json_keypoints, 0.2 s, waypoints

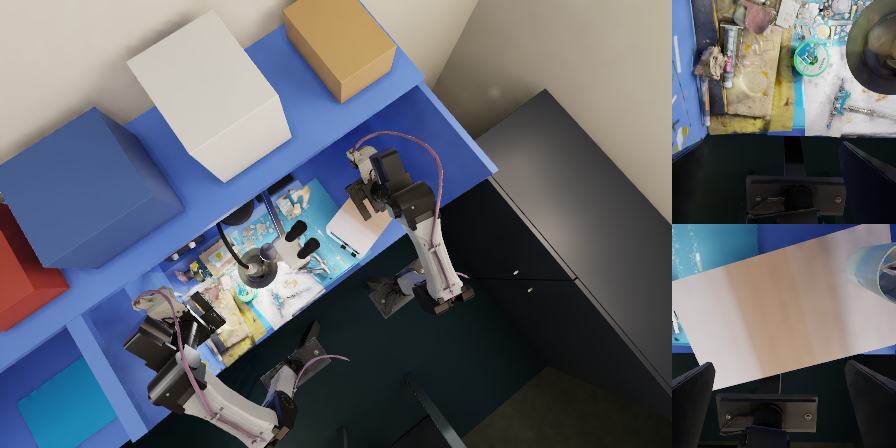R 275 -268 317, 47 2 -88, 1 -100 -2, 87. L 279 278 322, 49 1 -87, 1 -100 0, 87. Camera 167 -63 1139, 13 -10 -99, -59 -81 0
{"right": {"points": [218.8, -270.1, 423.2, 274.5, -214.1, 318.3, 275.3, -321.1, 316.1]}, "left": {"points": [220.0, 277.4, 426.3, 279.4, 224.9, 321.5, 278.0, 331.9, 321.8]}}

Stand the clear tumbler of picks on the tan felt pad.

{"right": {"points": [217.3, -271.5, 422.3, 274.7, -215.9, 318.0, 274.6, -322.8, 315.8]}, "left": {"points": [215.0, 277.3, 428.6, 276.3, 224.9, 324.9, 274.9, 331.9, 325.2]}}
